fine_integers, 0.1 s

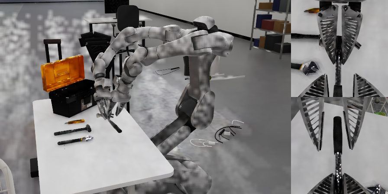R 317 -64 109, 15 71 -69, 98 -4 18, 13. L 306 -9 150, 16 -44 -88, -98 0 -18, 45. Base. Camera 914 1468 824, -45 -82 -34, -88 48 0
31718,-6397,10887,-17818,-18407,-9287,1337,30619,-851,14991,19891,-20679,6613,4458,0,0,0

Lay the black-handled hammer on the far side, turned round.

33779,-4832,10447,-19314,-17049,-9864,0,30698,1711,14659,20292,-20207,6550,4546,-1,-2,-2
